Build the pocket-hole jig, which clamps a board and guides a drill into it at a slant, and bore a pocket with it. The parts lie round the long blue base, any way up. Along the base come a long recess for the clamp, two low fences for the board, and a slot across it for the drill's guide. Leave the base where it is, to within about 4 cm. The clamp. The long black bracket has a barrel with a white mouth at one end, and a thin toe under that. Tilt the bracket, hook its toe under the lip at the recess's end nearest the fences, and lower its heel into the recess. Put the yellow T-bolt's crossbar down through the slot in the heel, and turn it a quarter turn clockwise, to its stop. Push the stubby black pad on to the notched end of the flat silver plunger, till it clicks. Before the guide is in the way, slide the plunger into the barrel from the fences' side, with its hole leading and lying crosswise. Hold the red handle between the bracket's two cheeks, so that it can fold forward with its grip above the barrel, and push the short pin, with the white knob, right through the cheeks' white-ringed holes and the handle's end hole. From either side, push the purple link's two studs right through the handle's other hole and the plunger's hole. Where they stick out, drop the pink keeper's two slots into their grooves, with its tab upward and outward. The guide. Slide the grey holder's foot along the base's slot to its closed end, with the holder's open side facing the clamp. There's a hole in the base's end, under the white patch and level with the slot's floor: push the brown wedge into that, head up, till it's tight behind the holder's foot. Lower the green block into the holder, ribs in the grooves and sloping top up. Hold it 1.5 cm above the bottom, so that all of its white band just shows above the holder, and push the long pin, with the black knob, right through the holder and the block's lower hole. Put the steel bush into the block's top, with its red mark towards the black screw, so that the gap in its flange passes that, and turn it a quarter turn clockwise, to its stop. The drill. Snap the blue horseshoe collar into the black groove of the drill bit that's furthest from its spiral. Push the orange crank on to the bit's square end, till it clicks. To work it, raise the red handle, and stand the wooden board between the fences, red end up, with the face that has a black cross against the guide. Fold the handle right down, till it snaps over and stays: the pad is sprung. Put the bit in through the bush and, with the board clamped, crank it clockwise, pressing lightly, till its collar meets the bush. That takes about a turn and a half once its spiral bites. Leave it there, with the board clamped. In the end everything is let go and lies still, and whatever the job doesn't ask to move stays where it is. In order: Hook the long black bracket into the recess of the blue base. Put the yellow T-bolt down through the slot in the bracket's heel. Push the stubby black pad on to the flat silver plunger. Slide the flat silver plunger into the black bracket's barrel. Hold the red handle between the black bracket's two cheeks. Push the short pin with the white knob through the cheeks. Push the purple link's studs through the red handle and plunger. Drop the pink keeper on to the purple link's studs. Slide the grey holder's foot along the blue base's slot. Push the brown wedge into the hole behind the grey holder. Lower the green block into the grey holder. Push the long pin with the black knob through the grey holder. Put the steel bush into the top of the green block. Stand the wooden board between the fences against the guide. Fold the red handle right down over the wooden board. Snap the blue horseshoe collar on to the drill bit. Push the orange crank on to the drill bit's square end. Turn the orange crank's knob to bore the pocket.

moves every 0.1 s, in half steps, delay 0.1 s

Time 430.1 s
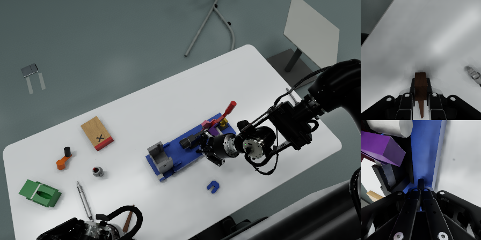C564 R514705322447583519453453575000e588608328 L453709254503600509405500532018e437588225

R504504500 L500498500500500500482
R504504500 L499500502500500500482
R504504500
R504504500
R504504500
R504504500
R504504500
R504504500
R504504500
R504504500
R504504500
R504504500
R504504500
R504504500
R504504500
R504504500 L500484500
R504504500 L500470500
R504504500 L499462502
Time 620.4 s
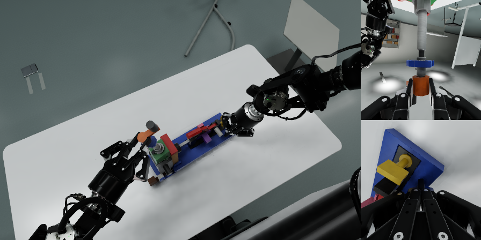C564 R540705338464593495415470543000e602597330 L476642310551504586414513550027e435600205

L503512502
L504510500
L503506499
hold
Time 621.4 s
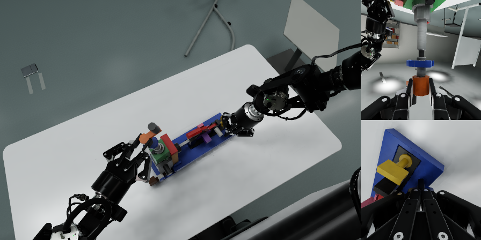C564 R540705338464593495415470543000e602597330 L477646310551504586414513550027e435603207

L509532505
L505520503
L504518500
L503518502
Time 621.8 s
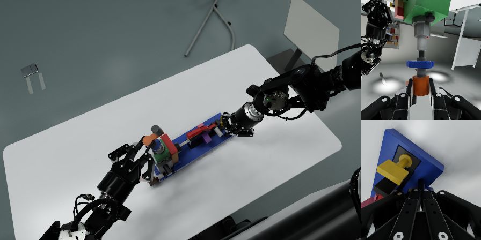C564 R540705338464593495415470543000e602597330 L478651311551504586414513550027e435607209

L505520503
L504512500
L503510499
L503512502
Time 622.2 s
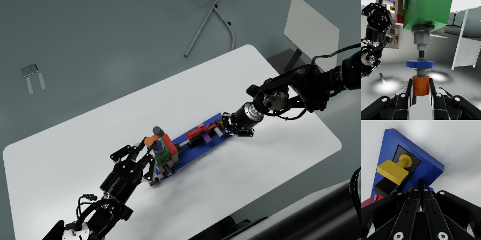C564 R540705338464593495415470543000e602597330 L478653311551504586414513550027e435608211

L503514502
L504514500
L503510499
L503504499e502508492
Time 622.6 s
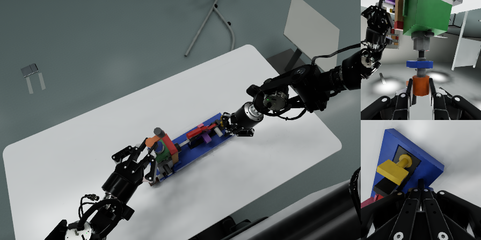C564 R540705338464593495415470543000e602597330 L479656312551504586414513550027e435610211

Le501506491
hold
hold
hold
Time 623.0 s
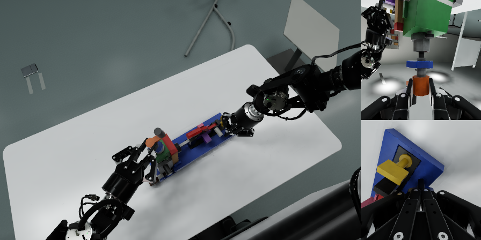C564 R540705338464593495415470543000e602597330 L479656312551504586414513550027e435611211

hold
hold
L500500500500500500519
L500500500500500500519
L500500500500500500517
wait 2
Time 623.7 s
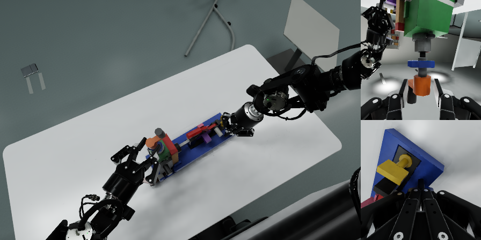C564 R540705338464593495415470543000e602597330 L479656312551504586414513550045e435610210

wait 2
L496484495500496500500
L494468490501492498500
L500460488505488496500
L505462491506484494500
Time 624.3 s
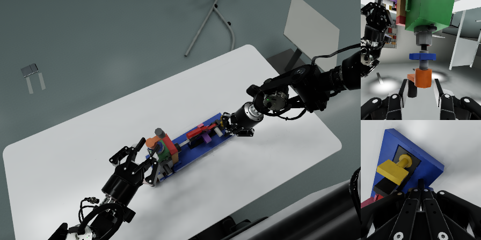C564 R540705338464593495415470543000e602597330 L479651310546502589412514545045e435608208

L511476493503484495500
L513488494503486495500
L513492494503488495500
L514494496503488495500e504524489
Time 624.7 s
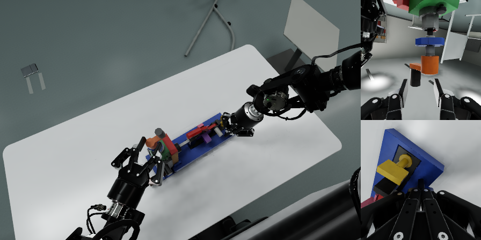C564 R540705338464593495415470543000e602597330 L480647309536498593408515536045e435608205

L514494496503488495500e505526487
L508500495501492494500
L504502498
hold
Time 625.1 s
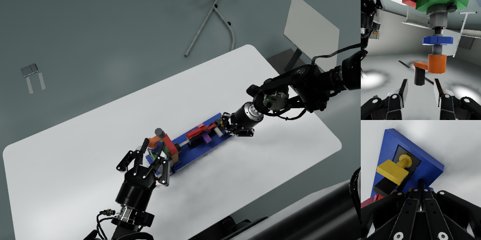C564 R540705338464593495415470543000e602597330 L482647309531496595407517531045e436611204

hold
hold
L504498514
L508498526
L511496528
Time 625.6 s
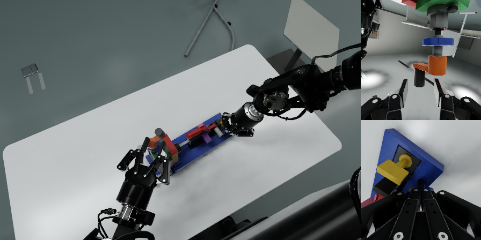C564 R540705338464593495415470543000e602597330 L483647311531496595406517531045e436612205

L506498517
L504498514
L504498514
L507496516
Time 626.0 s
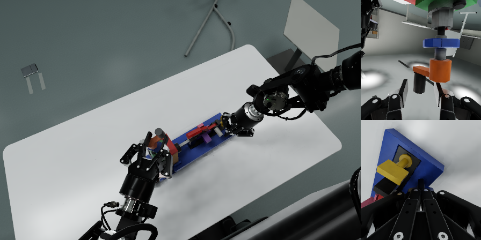C564 R540705338464593495415470543000e602597330 L484647314531496595406517531045e436614208

L505498515
L505498515e502514504
L504498516e503514502
L504502509
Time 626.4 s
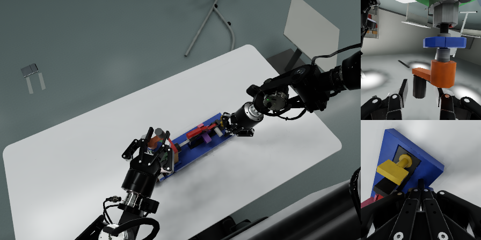C564 R540705338464593495415470543000e602597330 L485646317531496595406517531045e437616209

L502502501
hold
hold
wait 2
L500500500500502500460
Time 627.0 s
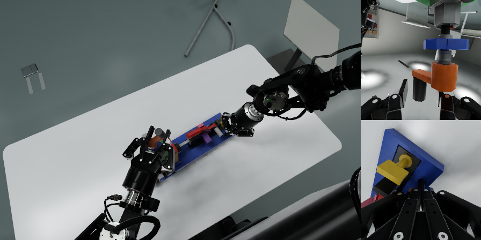C564 R540705338464593495415470543000e602597330 L485646318531496595406517531045e437617210

L500500500500502500460
L497500501499498502467
L499498502500500500480
L502498501500502500480
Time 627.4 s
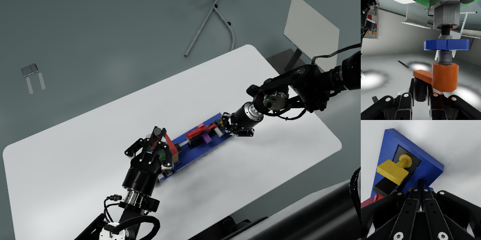C564 R540705338464593495415470543000e602597330 L485646317531496595407517531021e437617210

L499500502500500500480
hold
hold
hold
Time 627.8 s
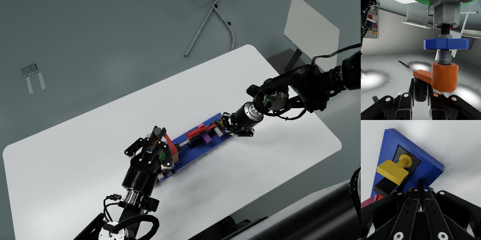C564 R540705338464593495415470543000e602597330 L485646318531496595407517531021e437617209

hold
L506502490
L511504478
L506508471
L502508469
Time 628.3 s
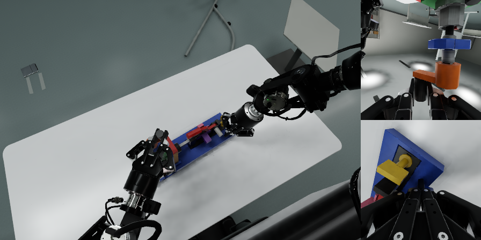C564 R540705338464593495415470543000e602597330 L487647314532496595407517532021e437616208

L497510470
L494510471
L489510472
L485512475
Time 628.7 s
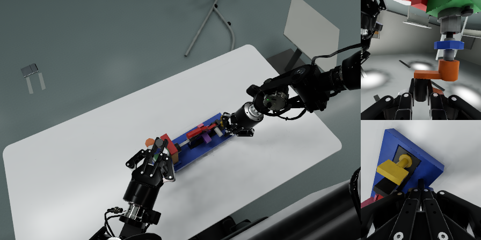C564 R540705338464593495415470543000e602597330 L486648309531496595407517532021e437615204

L481512477
L476514479e505498473
L472514484e505500473
L468516488
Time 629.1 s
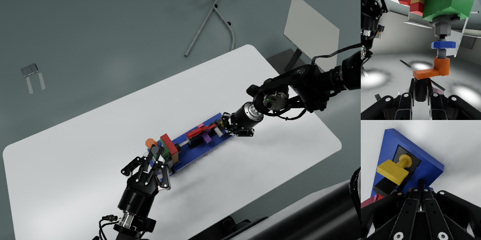C564 R540705338464593495415470543000e602597330 L482650305532495595407517532020e437614201

L467512492
L467512497
L468512502
L468512507
